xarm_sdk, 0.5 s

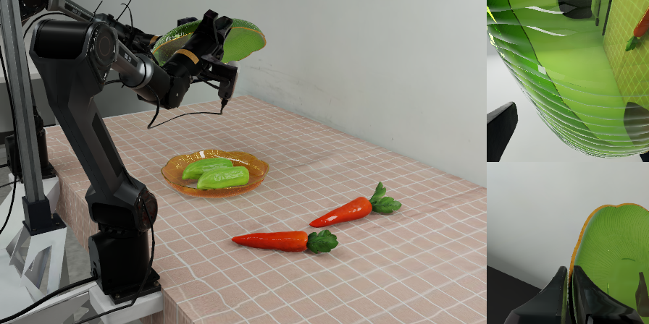R 301 -120 382, 82 41 40, 14 54 -83, 5. L 363 53 290, 49 -87 -4, 1 5 -100, 99. Camera -303 -1120 543, 51 78 -36, 84 -54 0
right.set_servo_cartesian([300.8, -120.4, 382.0, -64.5, 22.8, -53.3])
right.set_gripper_position(44)
left.set_servo_cartesian([362.9, 52.5, 289.7, -92.3, 2.2, -150.8])
left.set_gripper_position(834)

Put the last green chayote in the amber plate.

right.set_servo_cartesian([300.4, -123.3, 374.6, -68.8, 19.4, -54.9])
right.set_gripper_position(158)
left.set_servo_cartesian([368.2, 55.2, 291.0, -92.0, 2.2, -149.5])
left.set_gripper_position(718)
